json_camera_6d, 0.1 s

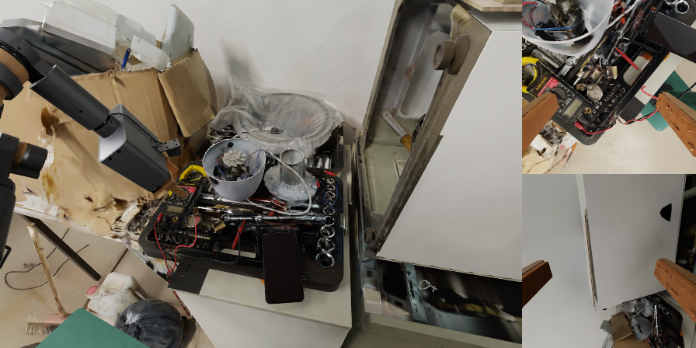R 505 110 -84, 38 -43 82, -4 88 48, 72. L -166 11 487, 43 54 72, 44 57 -69, 72. Base. Head 24 43. Camera 506, -7 -74 -67
{"right": {"position": [0.505, 0.110, -0.084], "rotation": [0.924, 0.215, -0.317, -0.038, 0.876, 0.481], "gripper": 0.072}, "left": {"position": [-0.166, 0.011, 0.487], "rotation": [0.788, -0.616, -0.009, 0.439, 0.573, -0.692], "gripper": 0.072}, "base": [0.000, 0.000, 0.000], "head": [0.419, 0.759]}

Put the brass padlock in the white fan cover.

{"right": {"position": [0.505, 0.110, -0.084], "rotation": [0.924, 0.214, -0.316, -0.037, 0.875, 0.483], "gripper": 0.072}, "left": {"position": [-0.164, 0.012, 0.489], "rotation": [0.787, -0.616, -0.015, 0.437, 0.574, -0.692], "gripper": 0.072}, "base": [0.000, 0.000, 0.000], "head": [0.416, 0.758]}
